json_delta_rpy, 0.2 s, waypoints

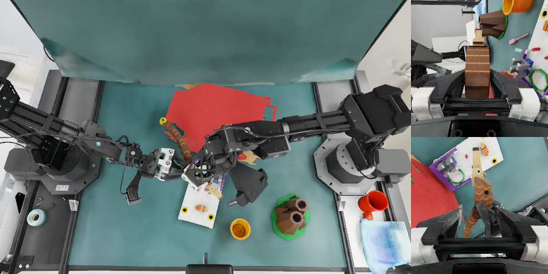R -88 10 254, 5 26 -96, -73 67 14, 53. L -77 47 191, -18 -95 -25, 5 25 -97, 36. Camera -304 -1 906, 42 1 -91, 0 -100 -1

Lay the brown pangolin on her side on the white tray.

{"right": {"position": {"x": 0.0, "y": 4.0, "z": -8.0}, "rotation": {"roll": 0.0, "pitch": 0.2, "yaw": 0.2}, "grip": 0.83}, "left": {"position": {"x": 2.9, "y": -2.9, "z": 5.3}, "rotation": {"roll": -0.5, "pitch": 0.8, "yaw": 0.7}, "grip": 0.00}}
